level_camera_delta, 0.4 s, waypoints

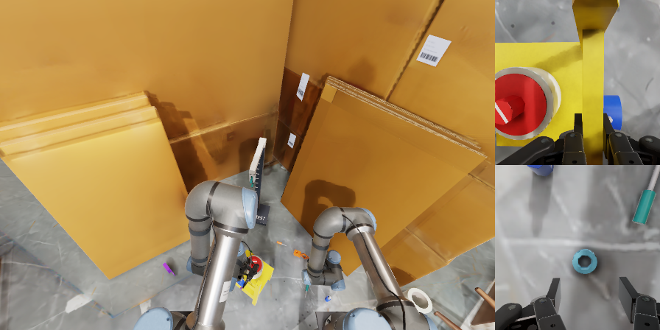R 507 1491 447, 0 100 0, -100 0 9, 56. L 0 1208 354, 12 99 -7, -58 1 -82, 18. Camera 1576, 1 72 70, 100 -2 0

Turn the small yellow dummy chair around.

R500500500 L521499563501562498482
